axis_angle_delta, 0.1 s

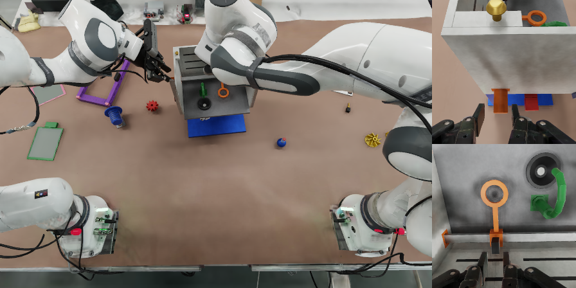R 499 9 277, 27 0 -96, -11 99 -3, 21. L 484 208 242, 5 -52 -85, -99 -12 1, 36. Camera -51 23 935, 35 0 -94, 0 -100 -1

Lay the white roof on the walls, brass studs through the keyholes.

right position: -1.3 -0.7 4.4; rotation: 0.71 0.42 -0.57 0.6
left position: -0.6 2.2 3.6; rotation: 0.53 -0.05 0.85 2.7; gripper: 3.6
